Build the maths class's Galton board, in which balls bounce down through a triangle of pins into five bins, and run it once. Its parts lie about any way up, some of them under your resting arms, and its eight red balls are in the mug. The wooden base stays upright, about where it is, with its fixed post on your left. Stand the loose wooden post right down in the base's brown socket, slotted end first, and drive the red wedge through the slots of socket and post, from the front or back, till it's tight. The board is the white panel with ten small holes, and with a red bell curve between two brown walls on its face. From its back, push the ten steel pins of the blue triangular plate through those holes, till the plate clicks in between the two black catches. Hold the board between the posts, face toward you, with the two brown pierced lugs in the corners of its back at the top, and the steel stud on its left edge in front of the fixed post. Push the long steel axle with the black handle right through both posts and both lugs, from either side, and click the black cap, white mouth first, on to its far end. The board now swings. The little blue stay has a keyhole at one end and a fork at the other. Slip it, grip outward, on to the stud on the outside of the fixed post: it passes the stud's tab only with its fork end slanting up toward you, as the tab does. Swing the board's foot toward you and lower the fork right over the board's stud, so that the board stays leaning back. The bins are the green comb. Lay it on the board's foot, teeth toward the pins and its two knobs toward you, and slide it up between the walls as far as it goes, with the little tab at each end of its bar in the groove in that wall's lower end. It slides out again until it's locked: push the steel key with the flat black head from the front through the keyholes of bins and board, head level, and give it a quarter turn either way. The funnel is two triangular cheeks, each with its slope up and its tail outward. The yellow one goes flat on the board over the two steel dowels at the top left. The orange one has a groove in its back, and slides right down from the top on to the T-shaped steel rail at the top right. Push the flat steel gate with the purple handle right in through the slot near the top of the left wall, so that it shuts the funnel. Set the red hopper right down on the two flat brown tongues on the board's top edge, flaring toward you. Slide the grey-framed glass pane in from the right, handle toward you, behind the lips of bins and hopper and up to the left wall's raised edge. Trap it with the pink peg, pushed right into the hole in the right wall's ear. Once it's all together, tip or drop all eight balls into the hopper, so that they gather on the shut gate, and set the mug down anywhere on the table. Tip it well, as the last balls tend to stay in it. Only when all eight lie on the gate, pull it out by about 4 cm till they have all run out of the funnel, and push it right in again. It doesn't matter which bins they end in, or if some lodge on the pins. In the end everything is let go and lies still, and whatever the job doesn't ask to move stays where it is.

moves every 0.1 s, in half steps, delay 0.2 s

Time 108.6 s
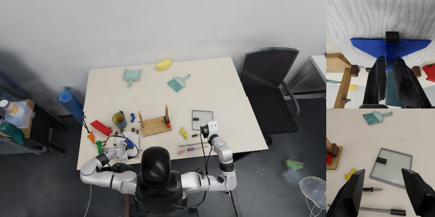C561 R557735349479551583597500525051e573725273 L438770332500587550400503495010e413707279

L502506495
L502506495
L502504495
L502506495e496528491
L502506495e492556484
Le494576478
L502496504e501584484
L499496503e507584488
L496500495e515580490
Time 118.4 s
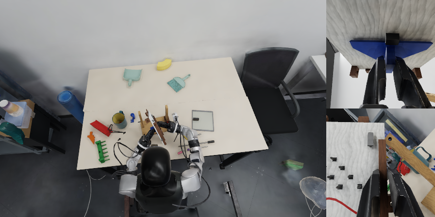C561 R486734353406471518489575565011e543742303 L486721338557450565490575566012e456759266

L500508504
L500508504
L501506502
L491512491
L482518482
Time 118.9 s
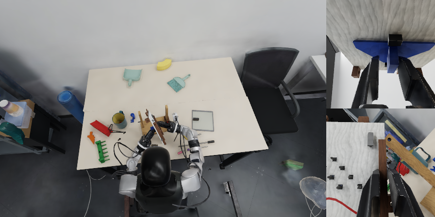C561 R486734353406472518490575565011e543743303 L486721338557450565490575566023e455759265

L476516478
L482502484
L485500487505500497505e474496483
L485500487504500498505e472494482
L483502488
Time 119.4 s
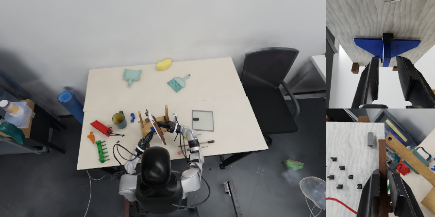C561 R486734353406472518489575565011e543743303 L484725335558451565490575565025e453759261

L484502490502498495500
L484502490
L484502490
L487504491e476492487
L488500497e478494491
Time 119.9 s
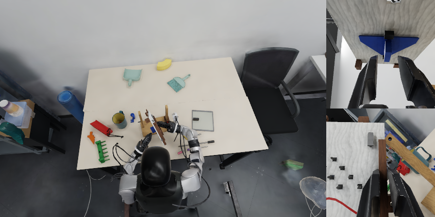C561 R486734353406471518489575565011e543743303 L482727332558450565491575566027e450758258

L491496500
L492496502
L492496502
L494496501
L494498501
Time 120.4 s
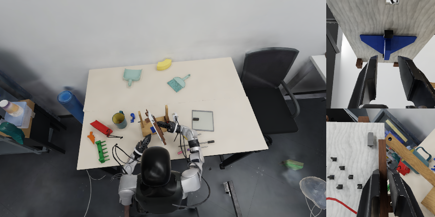C561 R486734353406471518489575565011e543743303 L481727331558450565491575566027e447757257

L496500502
hold
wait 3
R506500499511508495490 L484496499487504491500
R512500497523518487490 L468494498475508481500
R515500499532526483490 L462488494469514473500
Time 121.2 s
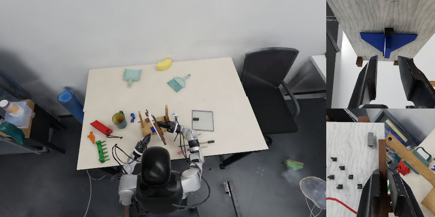C561 R486734352406471518490575566011e543743302 L479727332556450566492576564027e446757257

R517498503535528481490 L459486493469516473500
R518496505535528481490 L459486493468516471500
R518498505537528480490 L459486493467516472500
R517498503537528480490 L457486494467516472500
R518500505537528480490 L457486494468516471500
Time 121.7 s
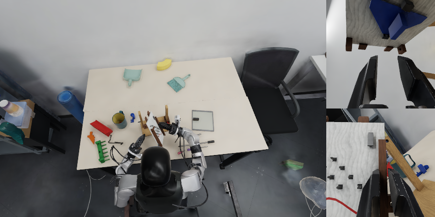C561 R490734352407477529511558581011e546747295 L470725331553457573514589543027e440754254

R520498504537530480490 L455488495468516471500
R520498506537530480490 L454488496467514472500
R521498503537530480490 L454488496467514472500
R520498504537530480490 L452486496467512472500
R520500504537530480490 L451486499468512471500
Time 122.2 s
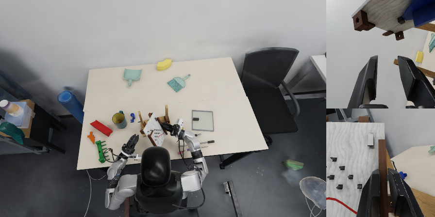C561 R493734351411480540531535588011e548750289 L462724330553464577534592519027e432748252

R520498504537530480490 L451486499468512471500
R519500502535530481490 L453486498468512471500
R518500500535528481490 L456484496469514473500
R518500500537528480490 L461484497469512473500
R518500500537528480490 L465484497469512473500
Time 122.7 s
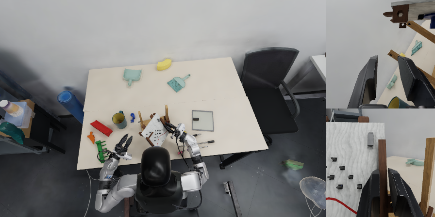C561 R498734351418479553553505585011e548752283 L452722329555474580556582488027e423739249

R515500499535528481490 L472486498469512473500
R515500499535528481490 L474488501470512474500
R511500499524520486490 L481488502470512474500
R504502500512512492490 L487490502470512474500
R503506501503506496490 L494492501470512474500
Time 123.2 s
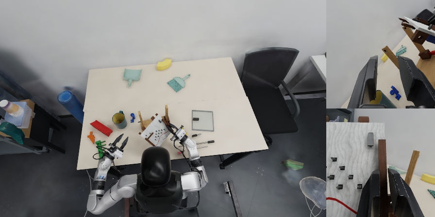C561 R501734351425474561566478572011e547753279 L448721329559482579569562463027e419730248

R500506500 L503490501470512474500
R500504500 L507490501470512474500
R500506500 L512492501470514474500
L512492503470514474500
L514492502471514476500
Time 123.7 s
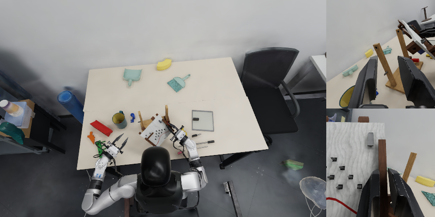C561 R501734351426474562567476570011e547754278 L448721329563490577575533443027e416723248

L514492502471514476500
L514492502471514476500
L512494503468514475500
L512494503468514475500
L514492502471514476500
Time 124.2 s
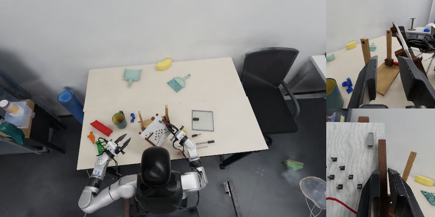C561 R501734351426474563568476570011e547754278 L452722329569495572572501431027e414717251

L514492502471514476500
L514492502471514476500
L512492503470512474500
L511494504470512474500
L511494504471512476500
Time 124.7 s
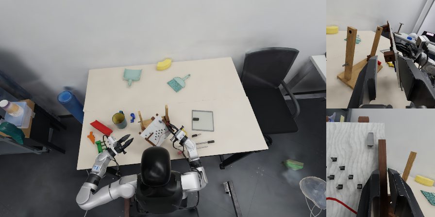C561 R501734351426474563568476570011e547754278 L456722328576498565561468427027e413713254

L504492505482508486500
L498490505495502494500
L494490507
L496490506
L496492506506500504500
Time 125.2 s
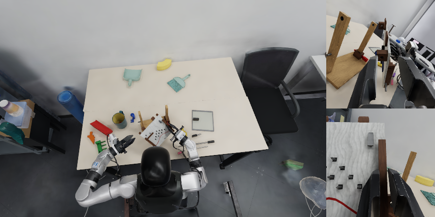C561 R501734351426474563568476570011e547754278 L458723328579498561552450430027e412711256

L496490506506500504500
L495490504506500504500
L497494504
L500498500
L500500500
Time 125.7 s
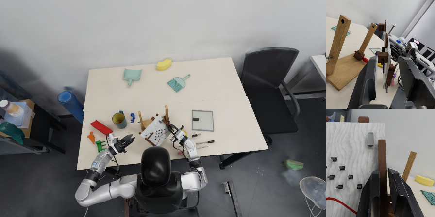C561 R501734351426474563568476570011e547754278 L457722329579497561553452429027e412711257

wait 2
L520498515
L541496531499498503500
L553496537498498501496
L544500532495496498500
L530504526494496496500e501490539
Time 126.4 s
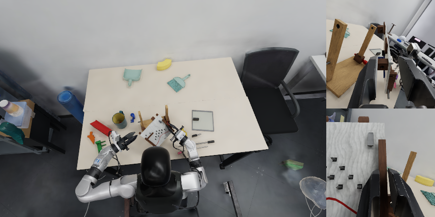C561 R501734351426474563568476570011e547754278 L464720333580499560553456428026e412709262

L521506521496494495500e501500530
L518510518494496496500
L513522514488496499500
L510520511490498498500
L511522508491498500493e498542505
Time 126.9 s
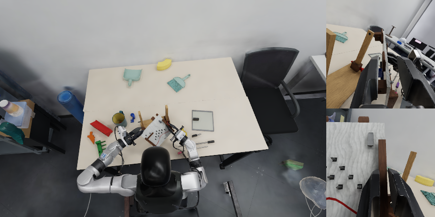C561 R501734351426474563568476570011e547754278 L470718338579496561554457428024e412708271

L513514509495500503493e499544507
L513512509
L513506509
L510508506
L504508503496500502482
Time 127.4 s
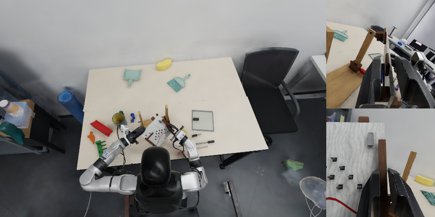C561 R501734351426474563568476570011e547754278 L473719340579497562554454429018e412715272

L501506502498500501482
L502502499500502500495e500510500
hold
hold
hold
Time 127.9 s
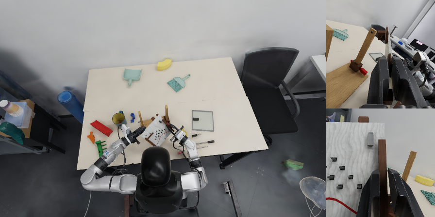C561 R501735351426474563568476569011e547754278 L473720341578498562554453430005e412716273

hold
hold
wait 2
R500498500500500500515
R500498500500500500515
R500500500499500498511
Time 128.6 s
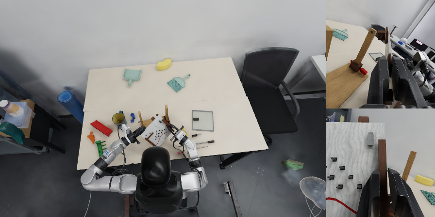C561 R501734351426474563568476569013e547754278 L473721341579499562554453430005e412717273

L497492504
L497492504
L498496501
hold
R513506490
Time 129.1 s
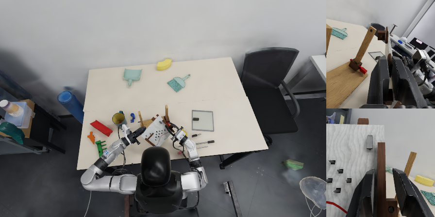C561 R501734351426475563568476569024e547754277 L473721341579499561554453430005e412717273

R522508481
R526508476
R517502485
R515502489502500504505
R514504487501500502505
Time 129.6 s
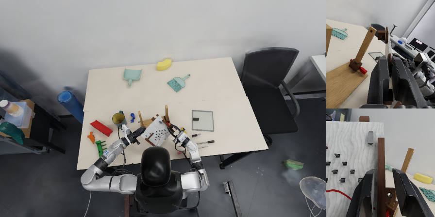C561 R505736349426475563568475569024e549753275 L473721341579499561554453430005e412717273

R515508486
R515508489
R514504487
R514504487
R513504490
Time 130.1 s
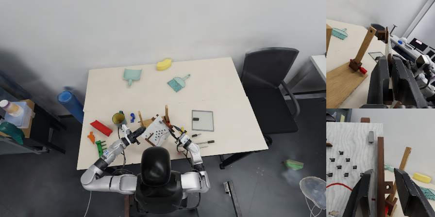C561 R507737346427474563568475569028e549753272 L473721341579499561554453430005e412717273

R508502494
R505502496
R504504498
R504504498
R504502498
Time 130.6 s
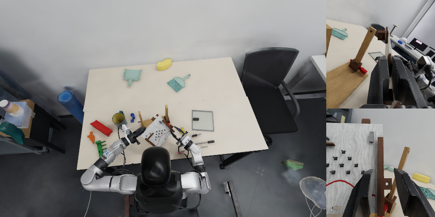C561 R508737345427474563568475569028e550753271 L473721341579498561554453430005e412717273

R502504499
hold
hold
Le503528496
Le509556496
Le516576497
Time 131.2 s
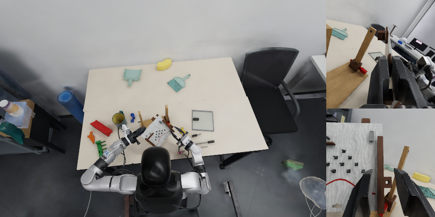C561 R509737345427474563568475569028e550753270 L473721341579498561553453430005e412719273

L497504504e516560501
L497502504
L496500502
hold
hold
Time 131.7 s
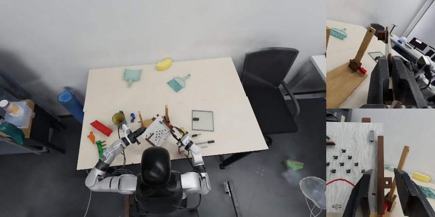C561 R509737345427474563568476569028e550753270 L473721341579499561554454429005e414727273

hold
hold
hold
hold
hold
